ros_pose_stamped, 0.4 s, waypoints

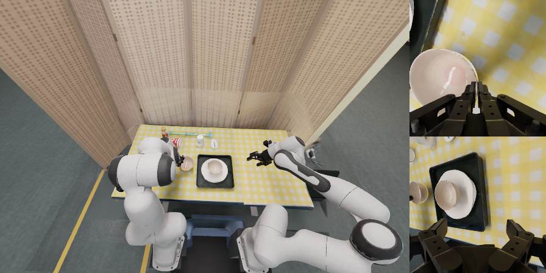R 423 -271 222, 7 53 -84, -12 -83 -54, 85. L 459 244 86, 7 -16 -98, -46 87 -18, 4. Camera -119 53 1151, 63 0 -78, 3 -100 2
right_pose: {position: {x: 0.4226, y: -0.2709, z: 0.2221}, orientation: {x: -0.958, y: 0.066, z: -0.018, w: 0.280}}
right_gripper: {position: 0.0848}
left_pose: {position: {x: 0.4592, y: 0.2436, z: 0.0863}, orientation: {x: -0.239, y: 0.967, z: -0.088, w: 0.015}}
left_gripper: {position: 0.0039}

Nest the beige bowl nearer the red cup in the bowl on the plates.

right_pose: {position: {x: 0.4225, y: -0.2709, z: 0.2221}, orientation: {x: -0.958, y: 0.066, z: -0.018, w: 0.280}}
left_pose: {position: {x: 0.4547, y: 0.2472, z: 0.1728}, orientation: {x: -0.246, y: 0.965, z: -0.084, w: 0.022}}
left_gripper: {position: 0.0000}
